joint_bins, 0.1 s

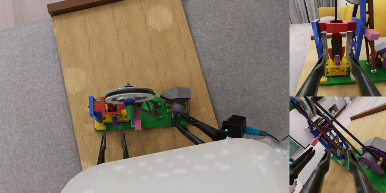R joints -54 -51 115 -18 90 -9 -54, 222 -77 134, 72 68 -13, 53 -66 -54, 25. L joints 15 12 -32 -6 -5 22 -21, 218 73 119, 98 -17 0, -17 -98 0, 33. Camera 163 17 781, 19 -4 -98, -20 -98 0

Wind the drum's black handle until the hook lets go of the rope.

130 128 127 126 130 125 127 174 128 128 128 128 128 128 128 231
